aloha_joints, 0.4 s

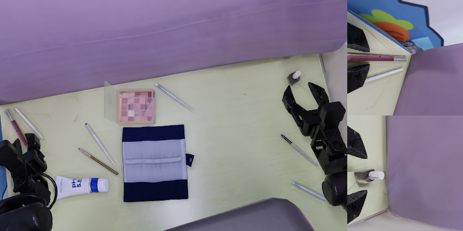R joints 19 -25 9 -71 -31 -17 -3, 376 -403 53, 88 -9 -47, -10 -100 0, 58. L joints 6 33 -17 -72 50 4 21, 423 433 13, 70 26 -67, 34 -94 0, 24. Camera 177 30 1127, 18 -5 -98, -24 -97 0
[0.099, 0.568, -0.305, -1.259, 0.870, 0.070, 0.370, 0.25, 0.332, -0.440, 0.155, -1.236, -0.536, -0.301, -0.047, 0.61]

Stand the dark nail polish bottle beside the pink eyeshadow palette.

[0.140, 0.590, -0.297, -1.334, 0.888, 0.085, 0.405, 0.26, 0.331, -0.439, 0.155, -1.236, -0.536, -0.301, -0.047, 0.62]
